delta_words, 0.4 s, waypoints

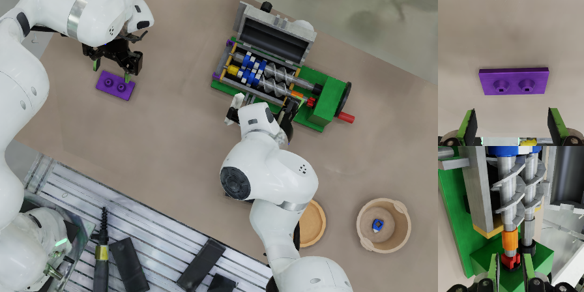R 179 1214 231, 42 70 57, 28 -70 65, 26. L -256 1258 323, -16 91 -39, 93 0 -37, 76. Camera 1325, 0 99 11, 100 0 0

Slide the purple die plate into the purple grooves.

R right 0 close 1 L left 6 down 48 near 25 ccw 1 open 1
